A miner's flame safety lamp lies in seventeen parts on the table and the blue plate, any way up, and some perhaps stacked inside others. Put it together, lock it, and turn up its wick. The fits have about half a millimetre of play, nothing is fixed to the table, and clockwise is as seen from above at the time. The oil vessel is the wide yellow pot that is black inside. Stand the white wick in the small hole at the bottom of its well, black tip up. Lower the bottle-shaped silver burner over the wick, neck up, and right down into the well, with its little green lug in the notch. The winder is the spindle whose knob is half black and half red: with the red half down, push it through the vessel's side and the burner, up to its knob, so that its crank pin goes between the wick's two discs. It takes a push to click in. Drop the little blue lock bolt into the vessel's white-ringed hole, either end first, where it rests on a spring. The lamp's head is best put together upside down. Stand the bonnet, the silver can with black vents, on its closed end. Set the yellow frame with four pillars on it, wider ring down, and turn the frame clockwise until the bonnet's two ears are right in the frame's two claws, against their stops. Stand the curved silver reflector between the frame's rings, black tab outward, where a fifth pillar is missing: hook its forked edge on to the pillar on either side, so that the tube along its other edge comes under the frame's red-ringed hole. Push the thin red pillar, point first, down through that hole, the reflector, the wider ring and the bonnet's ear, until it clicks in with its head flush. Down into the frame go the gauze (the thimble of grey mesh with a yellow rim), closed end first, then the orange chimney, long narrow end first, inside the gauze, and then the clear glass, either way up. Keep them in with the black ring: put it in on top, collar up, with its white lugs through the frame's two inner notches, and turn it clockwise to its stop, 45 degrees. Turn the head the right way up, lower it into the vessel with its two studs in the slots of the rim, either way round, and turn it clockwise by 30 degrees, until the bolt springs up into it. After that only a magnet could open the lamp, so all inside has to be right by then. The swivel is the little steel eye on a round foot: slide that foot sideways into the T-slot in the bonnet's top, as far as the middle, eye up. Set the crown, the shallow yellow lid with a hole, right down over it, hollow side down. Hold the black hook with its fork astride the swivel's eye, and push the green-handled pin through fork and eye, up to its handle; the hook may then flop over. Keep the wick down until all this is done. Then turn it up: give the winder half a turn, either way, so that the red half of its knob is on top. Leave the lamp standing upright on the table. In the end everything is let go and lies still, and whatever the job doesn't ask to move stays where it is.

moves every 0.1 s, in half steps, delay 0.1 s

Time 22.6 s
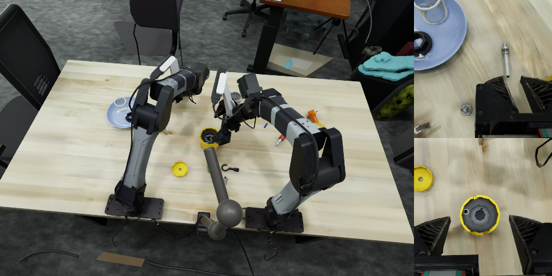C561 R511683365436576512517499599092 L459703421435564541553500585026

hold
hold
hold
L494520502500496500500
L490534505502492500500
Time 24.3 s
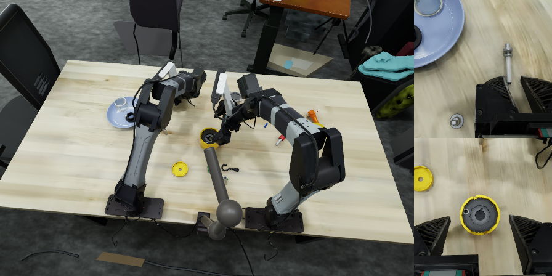C561 R511683365436576512517499599092 L456712425433563539548497588026

L497514488494502502500
L495514486492502503500
L495514486492502503500
L495514486492502503500
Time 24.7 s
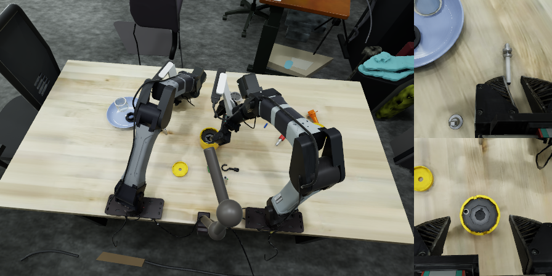C561 R511683365436576512517499599092 L456712425433563539548497588026

L497510490494502502500
L500504496
L500504496
L502504496
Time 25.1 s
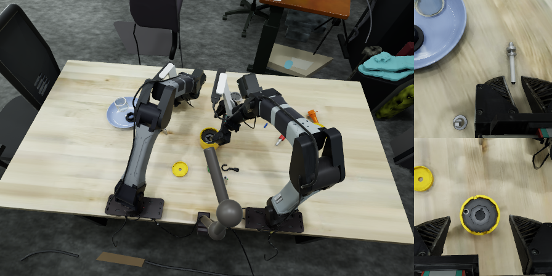C561 R511683365436576512517499599092 L455713424432562538548499587026

L502504498
L502504498
L502504498
L502504498
L502504498
L502504498
L502504498
L502504498
L504504498498500498495
L502504498498500498495
